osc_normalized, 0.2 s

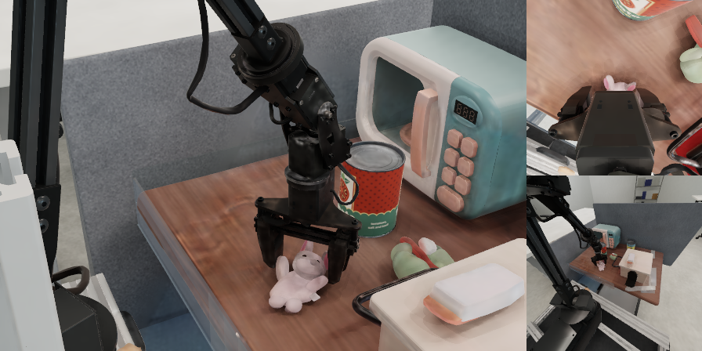R 243 120 20, 2 1 -100, 70 -72 1, 56. Camera 12 -352 423, 32 80 -51, 93 -37 0

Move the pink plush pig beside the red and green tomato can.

[0.000, 0.000, 0.000, 0.004, -0.005, -0.003, -0.85]
